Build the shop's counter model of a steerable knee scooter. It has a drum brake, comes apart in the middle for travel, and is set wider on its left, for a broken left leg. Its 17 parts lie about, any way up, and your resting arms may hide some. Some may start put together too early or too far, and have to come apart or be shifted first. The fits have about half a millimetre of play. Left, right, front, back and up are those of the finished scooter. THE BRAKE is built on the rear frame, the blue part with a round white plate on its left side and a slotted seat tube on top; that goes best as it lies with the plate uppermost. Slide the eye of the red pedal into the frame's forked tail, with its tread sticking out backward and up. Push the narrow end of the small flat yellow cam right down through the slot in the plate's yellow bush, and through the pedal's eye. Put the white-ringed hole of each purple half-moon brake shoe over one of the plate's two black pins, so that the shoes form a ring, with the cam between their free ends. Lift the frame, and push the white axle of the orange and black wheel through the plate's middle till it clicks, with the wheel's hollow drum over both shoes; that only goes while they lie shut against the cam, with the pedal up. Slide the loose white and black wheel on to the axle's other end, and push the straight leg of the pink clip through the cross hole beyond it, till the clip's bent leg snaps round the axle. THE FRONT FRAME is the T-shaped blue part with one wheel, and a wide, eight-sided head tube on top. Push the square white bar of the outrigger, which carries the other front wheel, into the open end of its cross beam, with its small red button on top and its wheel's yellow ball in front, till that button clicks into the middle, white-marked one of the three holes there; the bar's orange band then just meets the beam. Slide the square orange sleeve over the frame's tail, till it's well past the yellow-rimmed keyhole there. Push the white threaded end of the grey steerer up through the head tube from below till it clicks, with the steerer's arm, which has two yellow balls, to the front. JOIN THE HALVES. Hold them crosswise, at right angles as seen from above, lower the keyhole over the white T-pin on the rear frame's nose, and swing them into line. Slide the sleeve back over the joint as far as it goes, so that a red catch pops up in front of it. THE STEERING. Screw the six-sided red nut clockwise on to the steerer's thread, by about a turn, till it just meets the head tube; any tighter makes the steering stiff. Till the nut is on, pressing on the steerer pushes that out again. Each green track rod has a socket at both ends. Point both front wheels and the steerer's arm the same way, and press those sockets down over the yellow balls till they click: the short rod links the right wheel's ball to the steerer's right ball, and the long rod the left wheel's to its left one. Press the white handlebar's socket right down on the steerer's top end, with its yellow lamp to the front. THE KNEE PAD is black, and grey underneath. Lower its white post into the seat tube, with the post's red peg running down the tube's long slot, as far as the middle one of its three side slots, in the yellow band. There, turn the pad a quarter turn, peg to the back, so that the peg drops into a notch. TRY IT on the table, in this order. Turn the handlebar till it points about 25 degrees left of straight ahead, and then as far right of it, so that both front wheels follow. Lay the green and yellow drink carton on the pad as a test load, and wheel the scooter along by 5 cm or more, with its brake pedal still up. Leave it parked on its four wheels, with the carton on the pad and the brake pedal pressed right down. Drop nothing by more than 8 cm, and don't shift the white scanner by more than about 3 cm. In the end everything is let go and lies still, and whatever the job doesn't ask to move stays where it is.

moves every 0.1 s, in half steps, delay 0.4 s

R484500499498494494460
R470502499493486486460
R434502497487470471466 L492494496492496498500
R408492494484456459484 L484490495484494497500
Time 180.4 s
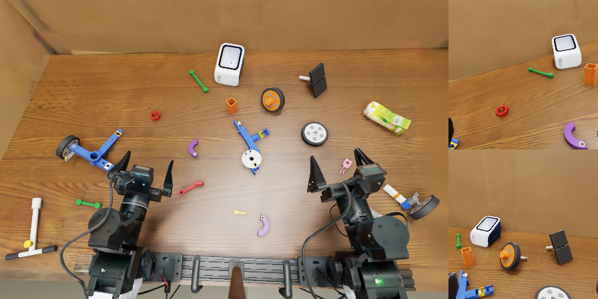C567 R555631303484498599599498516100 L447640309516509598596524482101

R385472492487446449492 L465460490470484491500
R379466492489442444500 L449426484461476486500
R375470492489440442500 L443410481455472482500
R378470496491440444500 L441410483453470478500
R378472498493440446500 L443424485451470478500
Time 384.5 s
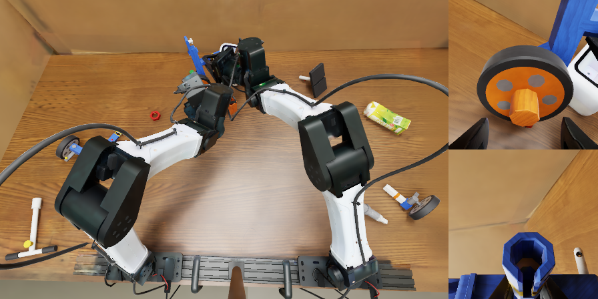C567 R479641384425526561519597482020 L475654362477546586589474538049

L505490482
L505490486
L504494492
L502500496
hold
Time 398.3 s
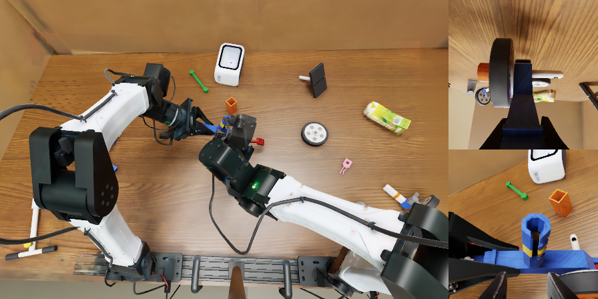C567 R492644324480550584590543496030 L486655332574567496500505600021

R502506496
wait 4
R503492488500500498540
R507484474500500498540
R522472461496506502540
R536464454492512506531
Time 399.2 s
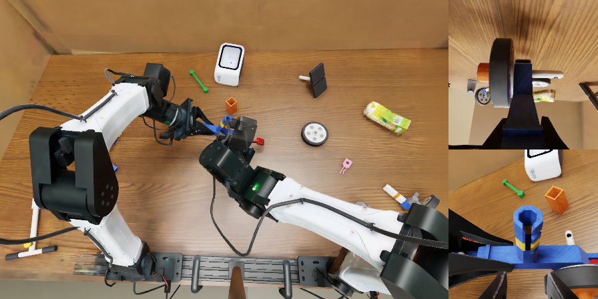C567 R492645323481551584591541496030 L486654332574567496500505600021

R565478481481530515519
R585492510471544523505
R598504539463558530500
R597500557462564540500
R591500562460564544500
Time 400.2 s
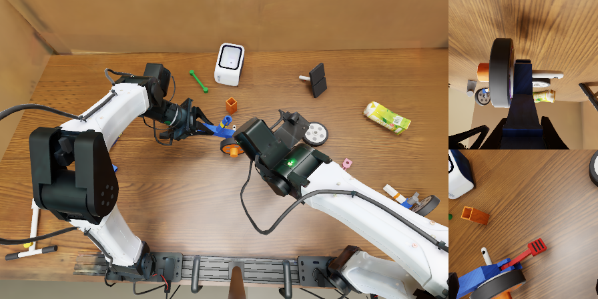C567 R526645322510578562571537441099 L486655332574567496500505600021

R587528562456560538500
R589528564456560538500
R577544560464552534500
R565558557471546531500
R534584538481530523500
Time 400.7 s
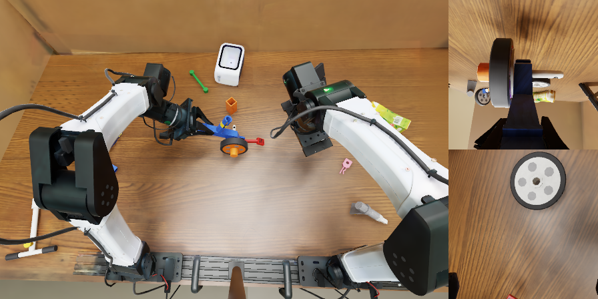C567 R551651331515596523530517406099 L486655332574567496500505600021

R515600525491518518500
R499588516497510512500
R498578498492506510500
R500554494490504508500
R502538496492504506500
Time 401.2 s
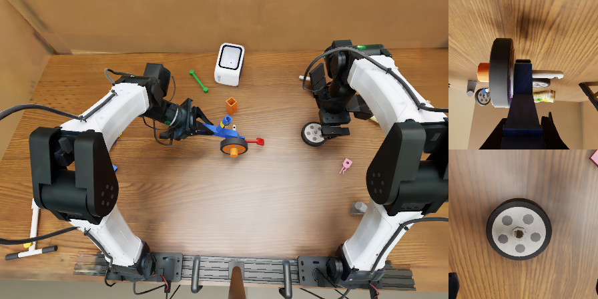C567 R565663341506600502501502400099 L486655332574567496500505600021

R502528498494504506500
R502526498494504506500
R502526498494504506500
R502524498494504506500
R502520500496504506500
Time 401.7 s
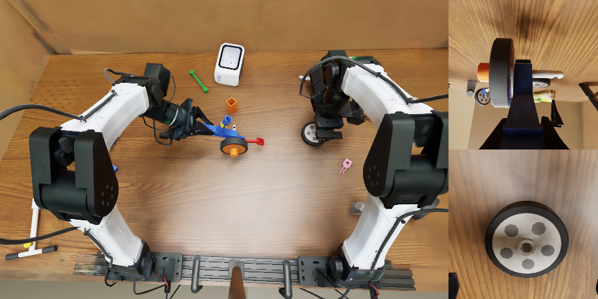C567 R564670340504600501500501400099 L486655332574567496500505600021

R502512500
R500506500
hold
hold
hold
hold
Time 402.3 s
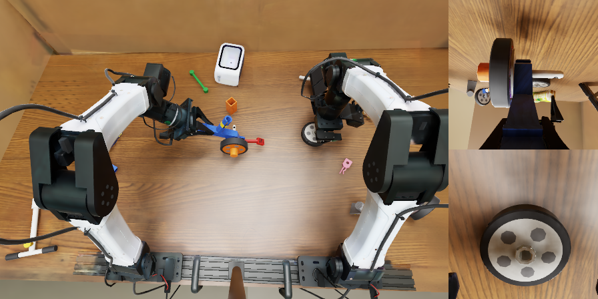C567 R564672340501600499498499400099 L486655332574567496500505600021

hold
R502508500
R502516502
R502528500
R502532500
R504530498
R504518498
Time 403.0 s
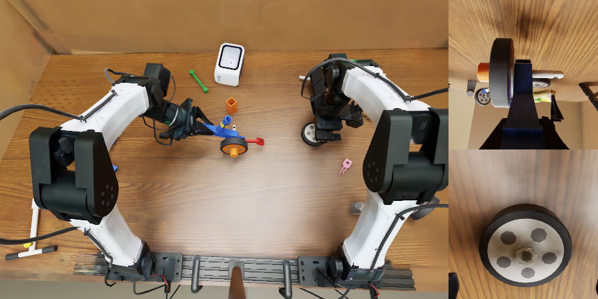C567 R564674341501600500498500400099 L486655332574567496500505600021

R502514500
R502512502
R502516500
R502516498
R500514498
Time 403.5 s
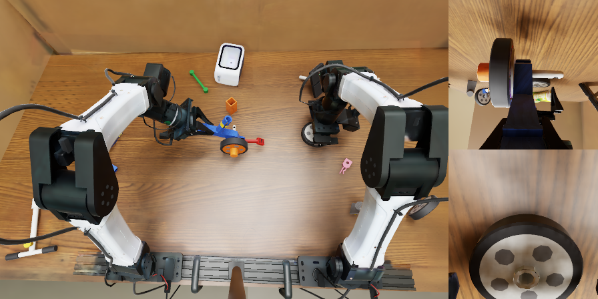C567 R565679341501600499498499400099 L486655332574567496500505600021

R500514500
R500508500
R502504498
hold
hold
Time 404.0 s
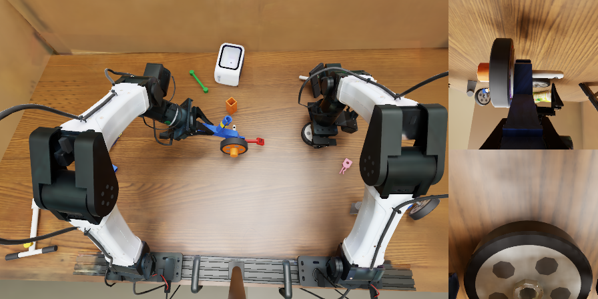C567 R565683341501600499498499400099 L486655332574567496500505600021

R500498502502500500464
R500498502502500500464
R500498500502500500481
R500498500500500500481
R500498500500500500481
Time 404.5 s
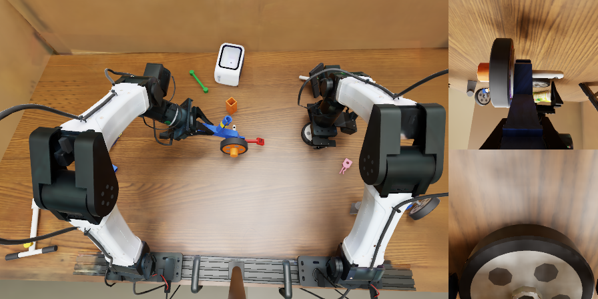C567 R565683340501600499498499400083 L486655332574567496500505600021

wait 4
R498484500502500502490
R494470500504498502490
R470450505515486511490 L494496502504508504490
R446428511527476519490 L488492503510514508490
R413416518541460530490 L477482511527532519490
R389416525554448537490 L467482514539548528490
R367426518554440541490 L457478520552562536490
R360432509550436544490 L453482522558568539490
R360434507550434544490 L451486520558572543490
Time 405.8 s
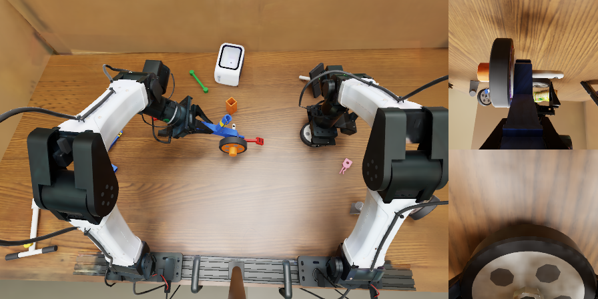C567 R561678341494599508503509400084 L485651332572570495505502600021

R360430507554434543490 L449488518558574545490
R358426503554432543490 L445488519556576547490
R358424499554432543490 L441484519556576549490
R360422497554432543490 L441478521557574551490
R359422493554432543490 L439468521559574551490
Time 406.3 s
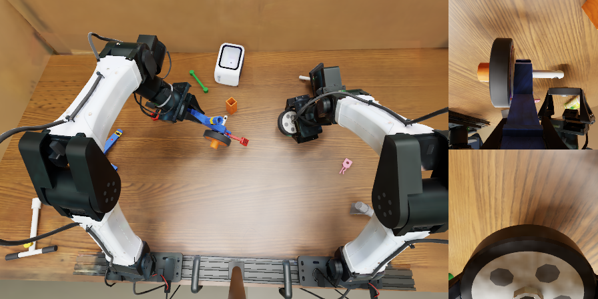C567 R538669346462585536528548417084 L477642335553585497544475586021

R361426489554432543490 L439456517561574551490
R361440485550432544490 L437442521565576551490
R365460479544432540490 L437438519563574551490
R369464476542432538490 L436450511557570551490
R371456482542436536490 L444472505540556546490
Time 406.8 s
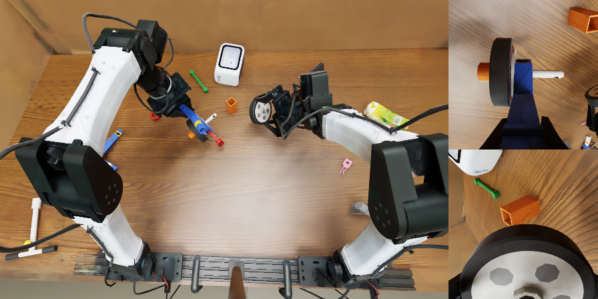C567 R514655351427552545535584459084 L469640339531595508582469547021

R373442490544440536490 L452486498528544541490
R397448489531454527490 L462496498515526529490
R421466488517468517490 L468500496509514522490
R451474490508480510490 L472500495507506516490
R470476495506488506490 L474500495505502514490
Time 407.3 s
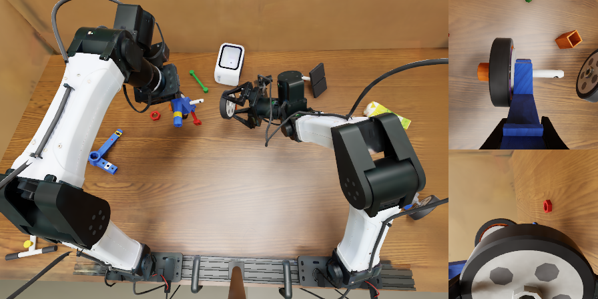C567 R490650352405519524520598500084 L462630344519593533598479501021

R478478497506490504490 L476498493505500512490
R480478499508492504490 L478496493505500512490
R480478499508492504490 L482496495504500510490
R482480499506492504490 L488498499502500506490
R484484497506494504490 L492502500
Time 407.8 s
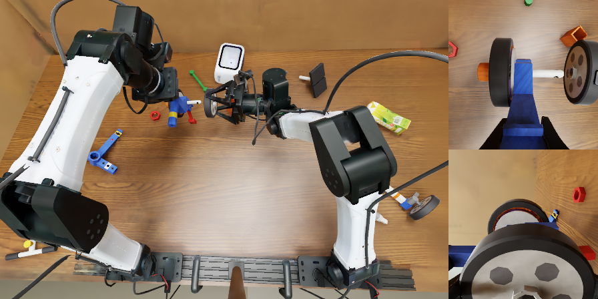C567 R482648350402513515514599506084 L461630344517593533599484494021

R490492496 L496504500
R494498498 L498504500
hold
hold
hold
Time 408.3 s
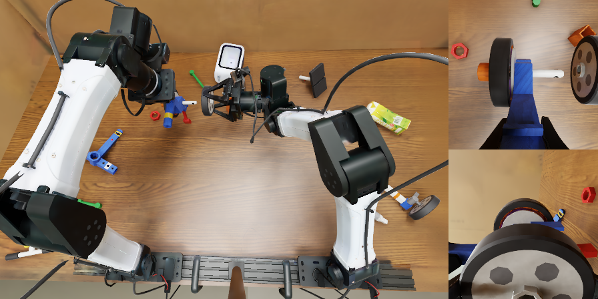C567 R480645350401510512512599510084 L459629343513593535599489493021

hold
hold
hold
hold
R500502496500498498490
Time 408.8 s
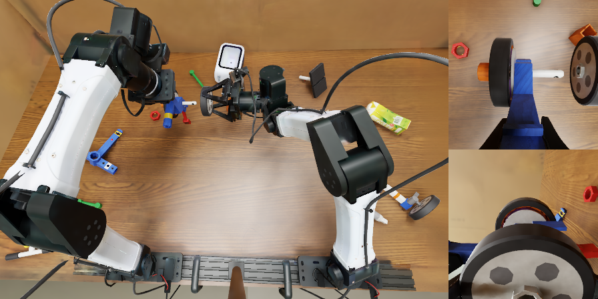C567 R480645350401510512511599510084 L458629343513593535599489493021

R498502494500494498490
R492502492502494498490
R486502493504494498490
R488506493
R488508497
R490508500
R490508502
R492506502
R496506502
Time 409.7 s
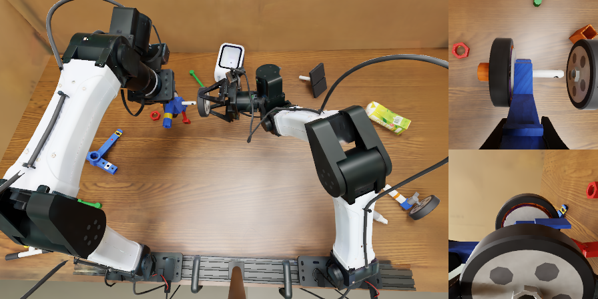C567 R478645349401511509512599510084 L458629343513593535599489493021

R500506504
R502506504
R502506504
R502506504
R502504504
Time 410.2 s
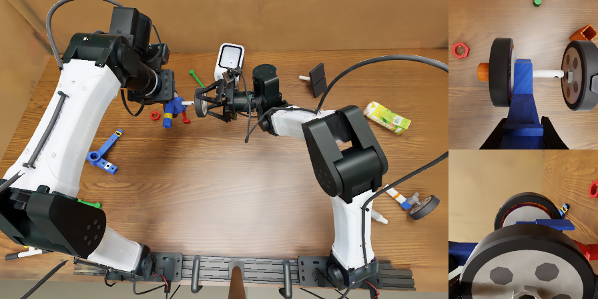C567 R476645349401511508511599511084 L458629343513593535599489493021

R502504504
R502502504
hold
hold
hold
R498500502
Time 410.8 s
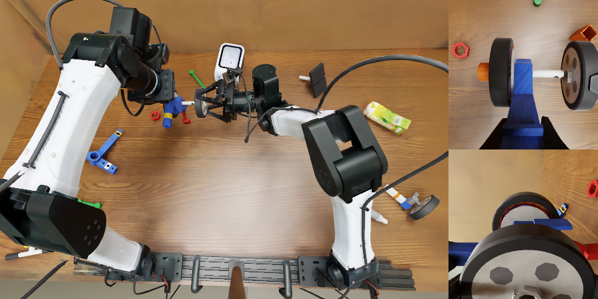C567 R476646349401511507512599511084 L458629343513593535599489493021

R496502500
R494502500
R490502500
R488500499
R486498497
R488498497
R488498499
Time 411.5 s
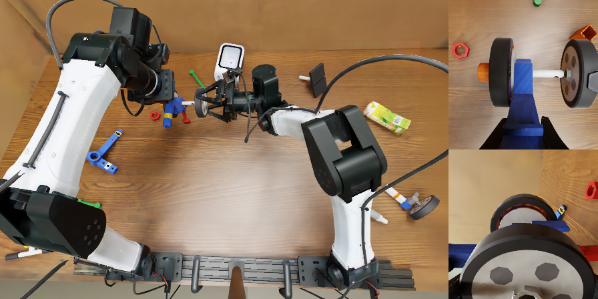C567 R476647350401512508512599511084 L458629343513593535599489493021

R492500498
R494500498
R494500496
R494500496
R494500496
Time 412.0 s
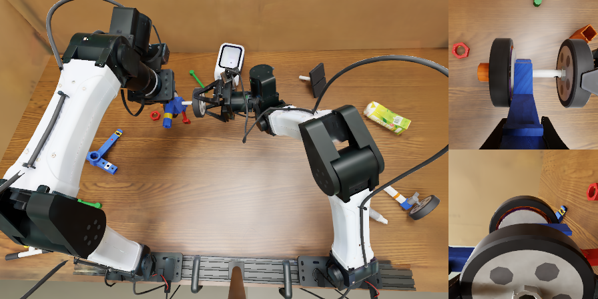C567 R474646350401512508512599512084 L458629343513593535599489493021

R496500498
hold
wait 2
R498500498498496506490
R496498498498490510490
R494502498496496502490
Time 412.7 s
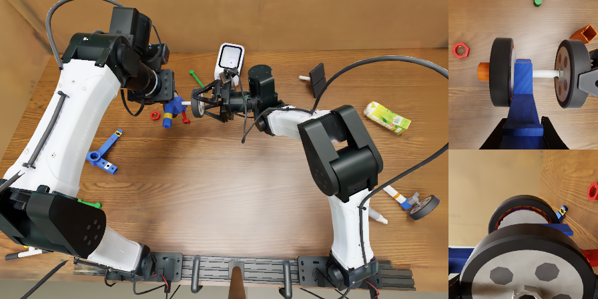C567 R474646350401512508512599511084 L458629343513593535599489493021

R494500496496504496490
R494498498500510492490
R494494498501514488490 L502496500
R496490498504508490490 L504494498
R496488496506500494490 L506490498
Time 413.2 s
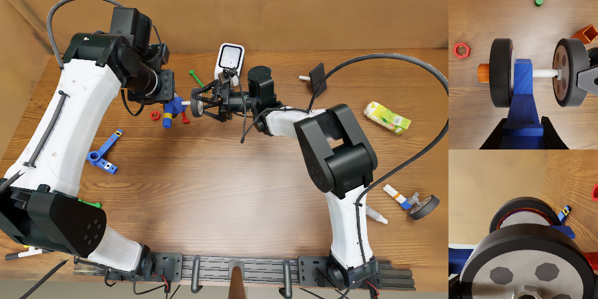C567 R473647350401509507510599510084 L458630343512593535599489493021

R498488496506492496490 L506490498
R496488494506488498490 L506492498
R496488494508494504490 L508492498
R494490496508500510490 L508492498
R494496494507506514490 L502492498
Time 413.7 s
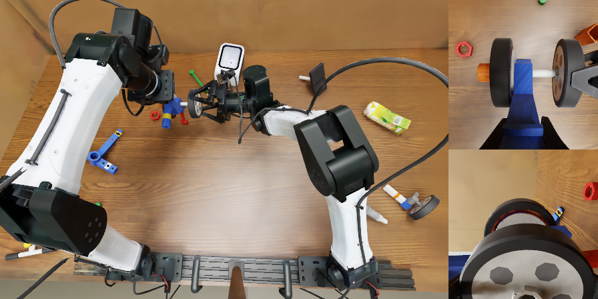C567 R471648350402515509516599507084 L457631344511593534599491494021

R494502490499510514490 L502498494
R494506490492504506490 L502502496
R494508490488496501490 L502504496
R492504492492490498490
R492502494496486498490
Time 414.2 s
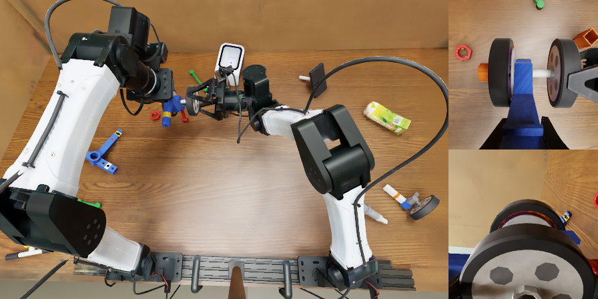C567 R470646351401507510509598515084 L457629344512592536599489494021

R492502496500494496490
R494502494502502492490
R494502496503510488490
R496500500503516486490
R496498502506510490490 L502498506
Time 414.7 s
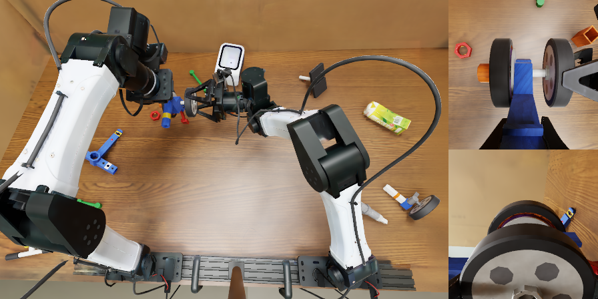C567 R468647350401508506508599509084 L458629343513593535599488494021

R496498502506504492490 L504498504
R496498502504498494490 L504498504
R496498500504494496490 L504498504
R494500498506498502490 L506498502
R494502498506502508490 L506498500
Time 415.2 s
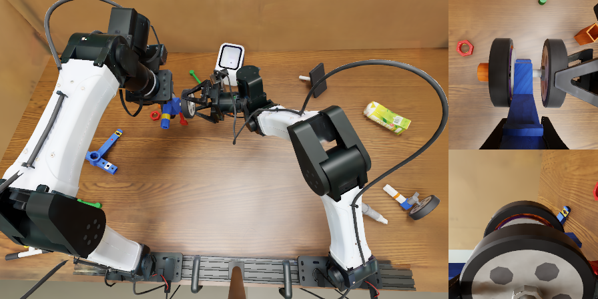C567 R467647350401513508514599508084 L457630343511593535599490494021

R492504496505508512490 L506500500
R494506492499510512490
R496506490492504506490 L498502496
R498504492490496500490 L496504496
R498504492494496494490 L498502496
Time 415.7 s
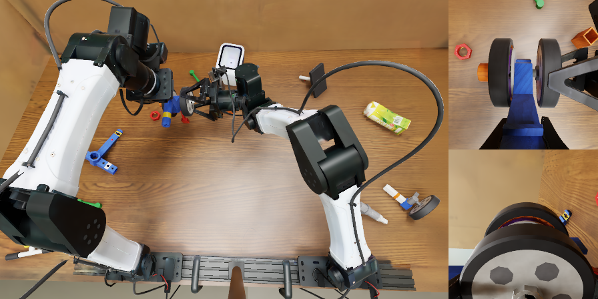C567 R465647351401509509511599514084 L458629344514592536599488493021

R498504492496496490490 L498502498
R500502494500498492490
R504498496504502496490
R504496498
R504496498
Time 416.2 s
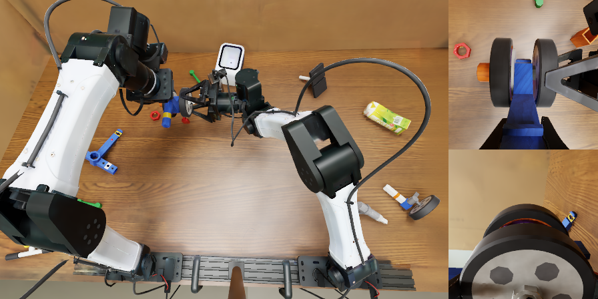C567 R464648351401509508509599509084 L457630343512593535599489494021

R504496498
R504496498
R504496498
R504496498
R502496498
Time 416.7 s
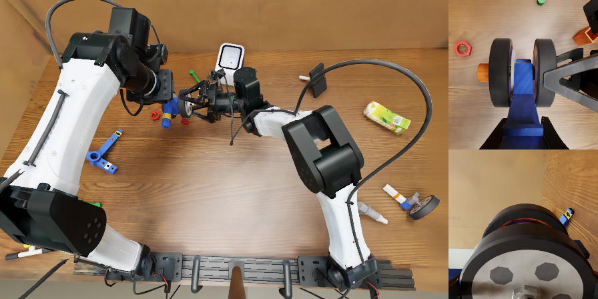C567 R464648350401510507511599510084 L457630343512593534599489494021

L498496502
L498496502
L498498502
hold
hold
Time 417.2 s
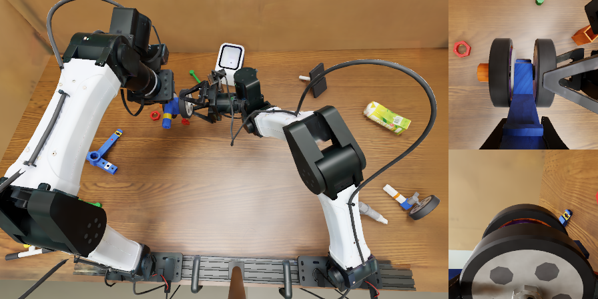C567 R465648350401511509512599510084 L458630343513593534599489494021

hold
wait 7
R500500500500500500518
R500500500500500500518
R502508490498498500513
R505514482498494500500 L494500496
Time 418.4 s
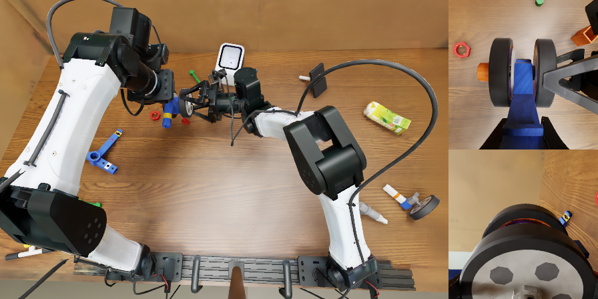C567 R465648351401511510512599510084 L458630344513593535599489493021

R515510485 L492500496
R523500489 L492500496
R532494496 L492500496
R534492502502500502500 L492500496
R539488510 L494500498
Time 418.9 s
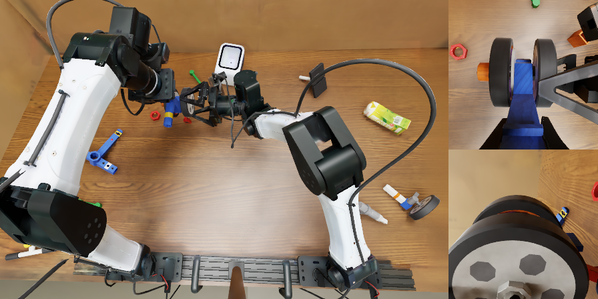C567 R465650348401512508512599509099 L459630344514592535599487493021

R539486514506504502500 L496500498
R533488514506502502500 L496500500
R529488513506502502500
R527486513506502502500
R529486515506502502500
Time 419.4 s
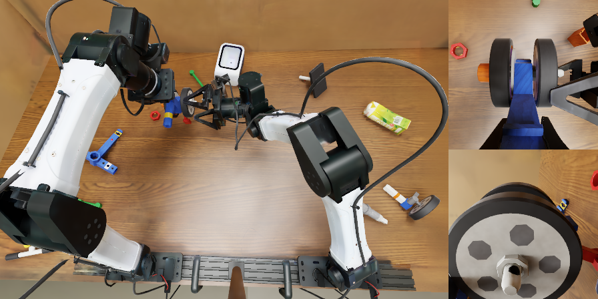C567 R469649347401512507512599507099 L458629344514593535599488493021

R527486515506502502500
R523490513
R518494509
R516496507
R514496507
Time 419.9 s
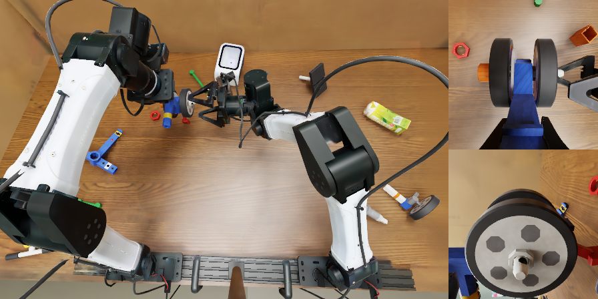C567 R472647348401511509512599509099 L458630343513593535599488493021

R514496507
R516496507
R512496507
R508496504
hold
hold
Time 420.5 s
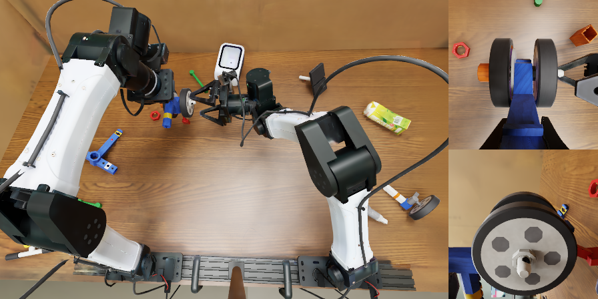C567 R473647349401511509512599509099 L458630343513593535599488493021

hold
hold
hold
R516504497496502494460
R532508492494504490460
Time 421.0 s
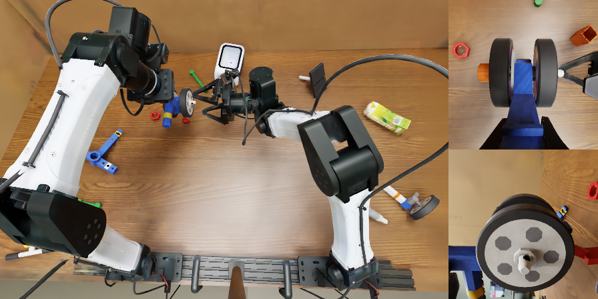C567 R474647349401511509512599510099 L458629344513593535599488493021

R569512485489506481479
R599516479487508471500
R619514474490508464500
R625510476498508464500
R623516476502506462500
R625526480500506458500
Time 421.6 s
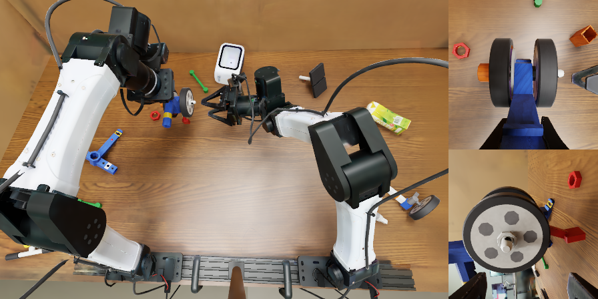C567 R484651346404525510524597492058 L458629344513593535599488493021

R627534484498504456500
R628528494502504454500
R630520502504502454500
R634518500502502452500
R636522497498502450500
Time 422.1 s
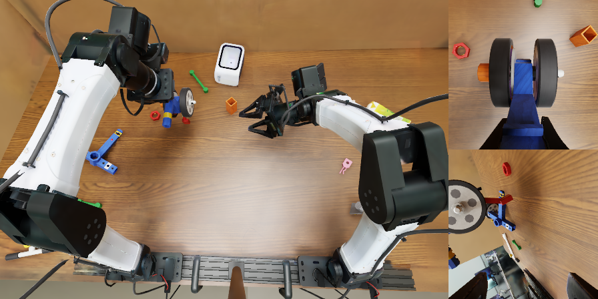C567 R512655335415552507547582469058 L458629344513593535599488493021

R640528493493502448500
R642530491489502446500
R646534489485502445500
R649540485481504445500
R651546481475504445500
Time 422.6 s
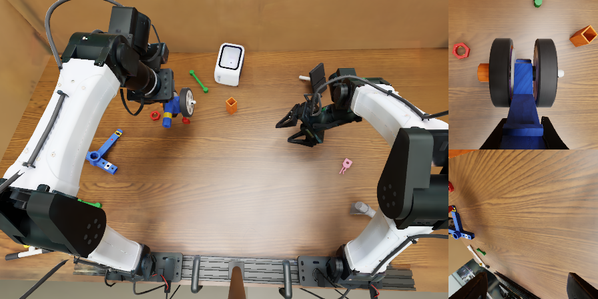C567 R539659329433574503565562456058 L458629344513593535599488493021

R653552477471506445500
R655556472467506446500
R643560471470506449500
R629564472470506453500
R591560478476502465500
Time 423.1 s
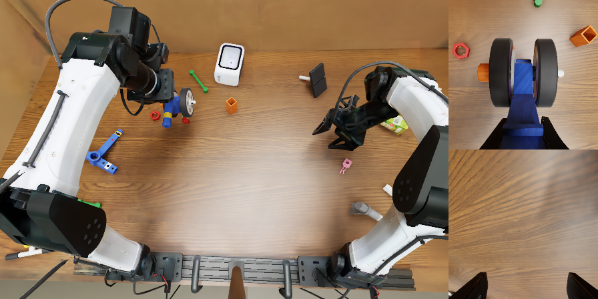C567 R567662324458591496577534446058 L458629344513593535599488493021

R559556487483500475500
R534542494489500483500
R520534495490500490500
R514532489488500495500
R510532490488502497500
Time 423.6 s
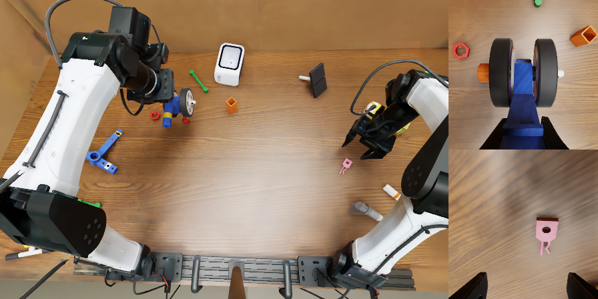C567 R587670319479597485579508439058 L458629344513593535599488493021

R510530492488502497500
R508530492488502497500
R508524494490502496500
R506512498
R504502502
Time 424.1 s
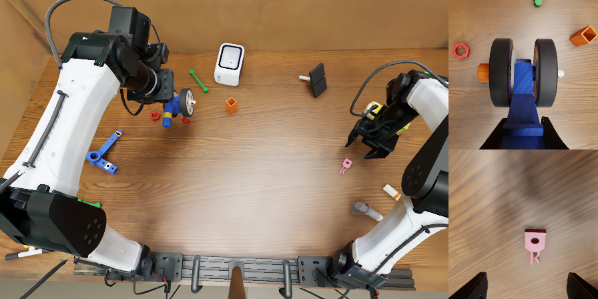C567 R588671319482597484580505440058 L458629344513593535599488493021

hold
R500500504
R500500504
R500498504
R500498504
